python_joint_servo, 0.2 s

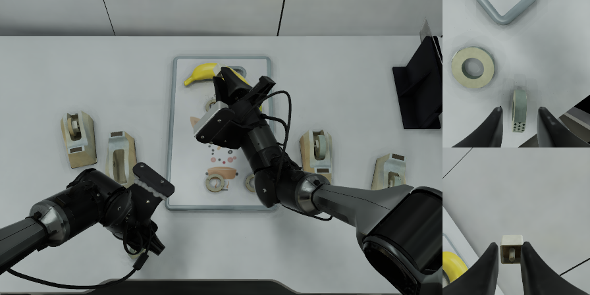R joints 44 116 -58 25 -52 -66, 441 2 204, 92 39 -6, 29 -57 77, 17. L joints -35 88 -42 -4 45 6, 194 151 78, 1 -8 -100, -63 -78 5, 27. Camera 5 1 875, 41 1 -91, 1 -100 0
right.servo_j([0.765, 2.023, -1.008, 0.442, -0.913, -1.158])
right.gripper.move(0.017)
left.servo_j([-0.616, 1.536, -0.726, -0.075, 0.778, 0.109])
left.gripper.move(0.027)

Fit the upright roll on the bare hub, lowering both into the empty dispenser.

right.gripper.move(0.000)
left.servo_j([-0.673, 1.495, -0.681, 0.014, 0.820, 0.086])
